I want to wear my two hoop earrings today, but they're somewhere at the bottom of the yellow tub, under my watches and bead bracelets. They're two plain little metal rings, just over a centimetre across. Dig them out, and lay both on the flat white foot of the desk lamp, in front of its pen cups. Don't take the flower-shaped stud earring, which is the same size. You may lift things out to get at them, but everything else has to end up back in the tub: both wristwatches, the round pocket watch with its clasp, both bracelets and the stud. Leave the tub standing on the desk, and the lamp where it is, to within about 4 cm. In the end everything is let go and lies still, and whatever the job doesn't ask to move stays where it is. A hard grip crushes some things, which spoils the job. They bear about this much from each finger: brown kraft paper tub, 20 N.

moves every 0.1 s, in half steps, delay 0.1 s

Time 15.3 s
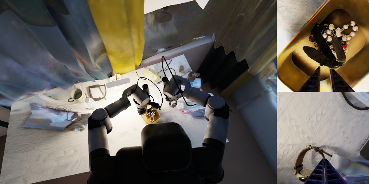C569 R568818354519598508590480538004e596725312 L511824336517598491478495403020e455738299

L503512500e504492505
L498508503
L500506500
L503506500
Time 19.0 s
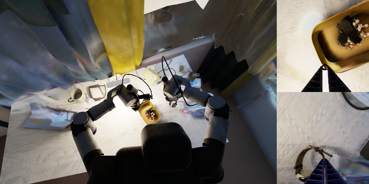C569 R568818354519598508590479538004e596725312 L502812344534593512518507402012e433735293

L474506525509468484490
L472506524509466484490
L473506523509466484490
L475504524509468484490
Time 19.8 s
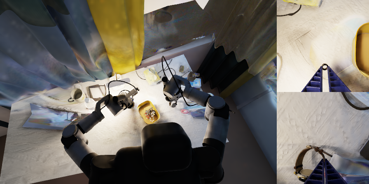C569 R568818354519598508590479538004e596725312 L490814356539580545565510425012e422743277

L478506523508468483490
L475506524509466484490
L478506523510468483490
L476506522509468484490
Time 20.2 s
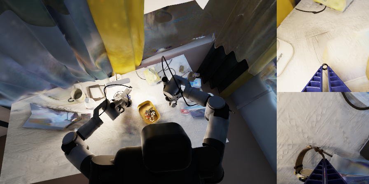C569 R568818354519598508590479538004e596725312 L484815361536572559582506444012e421750270

L472506524509466484490
L474506525510466483490
L472508524509466484490
L472508524508466483490
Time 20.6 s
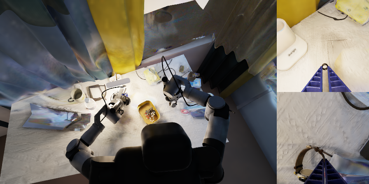C569 R568818354519598508590479538004e596725312 L478816367527564572594499466012e426758262

L466510529508470486490
L458514533506476489490
L450516540502488494490
L451516543
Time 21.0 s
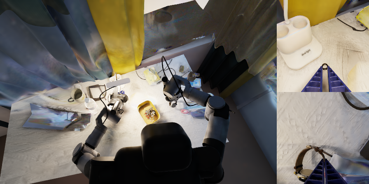C569 R568818354519598508590479538004e596725312 L471818373518558579598491484012e432763260

L461508533
L473512523
L477514521
L477514518
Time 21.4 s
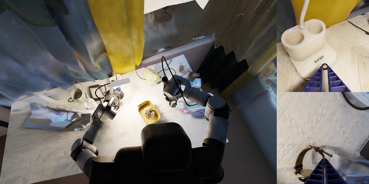C569 R568818354519598508590479538004e596725312 L464821380518558580598490485012e430760265

L483512512
L488512509
L494508505502500501514
L498504503502500501511
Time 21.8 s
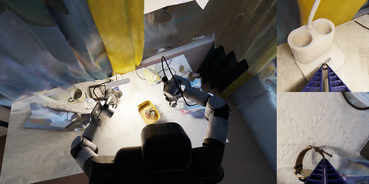C569 R568818354519598508590479538004e596725312 L461823382518558580598491485013e430758267

L502502501500500500508
hold
hold
hold
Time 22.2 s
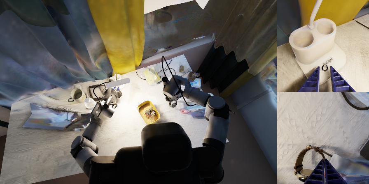C569 R568818354519598508590479538004e596725312 L460823382517558580598491485022e430758267

L500488490
L497474480
L494480488
L498492496
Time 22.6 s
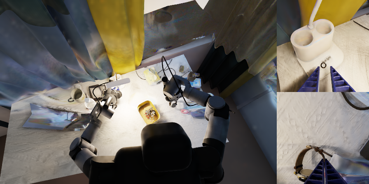C569 R568818354519598508590479538004e596725312 L461820380518558580598491485022e429758266

hold
hold
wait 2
L515496486
L533492472
